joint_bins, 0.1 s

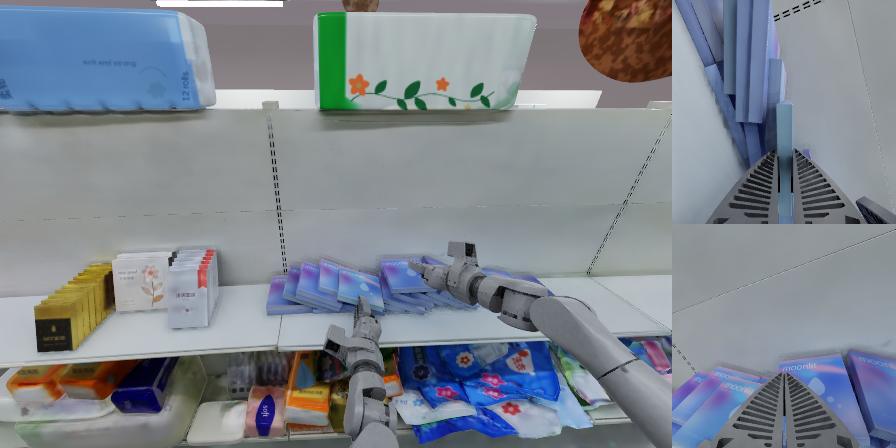R joints -68 -39 -5 -106 60 -33 -4, 559 -218 166, 87 34 -36, 24 -92 -31, 0. L joints 67 -10 43 -62 -77 -43 -2, 500 -61 71, 99 -6 -11, 9 -31 95, 16. Base. Camera -109 25 649, 89 -2 -46, -2 -100 0

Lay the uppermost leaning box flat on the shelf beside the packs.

128 128 128 128 128 128 128 0 133 133 131 113 134 128 139 0 128 128 128
